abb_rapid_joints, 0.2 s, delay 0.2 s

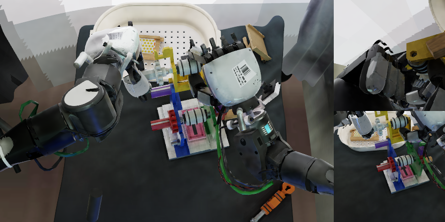R joints -36 -75 64 18 69 -88, 508 9 176, 43 73 -53, -61 -20 -77, 29, tips 14 101 80, 16 46 85, 20 76 14, 36 76 4, 53 77 -6. L joints 1 -65 51 60 61 -27, 479 108 171, 22 -73 -65, 94 34 -6, 18, tips 43 -92 60, 38 -47 63, 22 -65 6, 36 -66 -10, 51 -64 -22. Camera 148 15 843, 36 5 -93, 8 -100 -2
T_ROB_R: MoveAbsJ [-36.1,-74.6,63.7,17.6,68.8,-87.5], vmax, fine, tool0;
T_ROB_R: g_MoveTo 29.0;
T_ROB_R: Set_thumb [14.4,101.2,80.4];
T_ROB_R: Set_index [16.4,45.9,85.2];
T_ROB_R: Set_middle [20.0,76.1,13.7];
T_ROB_R: Set_ring [35.9,76.3,4.1];
T_ROB_R: Set_little [52.8,76.7,-5.8];
T_ROB_L: MoveAbsJ [1.3,-65.1,50.9,59.9,61.4,-27.5], vmax, fine, tool0;
T_ROB_L: g_MoveTo 17.5;
T_ROB_L: Set_thumb [43.0,-91.9,60.0];
T_ROB_L: Set_index [37.9,-47.3,62.6];
T_ROB_L: Set_middle [22.1,-65.3,5.9];
T_ROB_L: Set_ring [36.0,-66.0,-10.0];
T_ROB_L: Set_little [51.0,-64.3,-22.3];

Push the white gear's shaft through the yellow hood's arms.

T_ROB_R: g_MoveTo 22.3;
T_ROB_R: Set_thumb [14.4,101.5,80.4];
T_ROB_R: Set_little [52.8,76.7,-5.9];
T_ROB_L: MoveAbsJ [1.7,-65.9,51.2,60.4,60.8,-27.6], vmax, fine, tool0;
T_ROB_L: g_MoveTo 0.0;
T_ROB_L: Set_thumb [42.9,-92.1,60.1];
